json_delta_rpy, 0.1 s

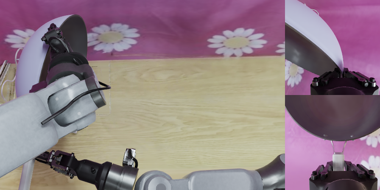R 317 279 385, 37 93 0, -7 3 -100, 31. L 588 202 488, 82 23 -52, 44 31 84, 6. Camera 116 34 1334, 32 -3 -95, -8 -100 0

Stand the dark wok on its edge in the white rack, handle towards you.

{"right": {"position": {"x": -2.5, "y": 11.2, "z": 0.1}, "rotation": {"roll": 1.4, "pitch": -1.0, "yaw": 1.1}, "grip": 0.00}, "left": {"position": {"x": -3.3, "y": 13.3, "z": 2.5}, "rotation": {"roll": 1.0, "pitch": -0.8, "yaw": 1.0}, "grip": 0.00}}
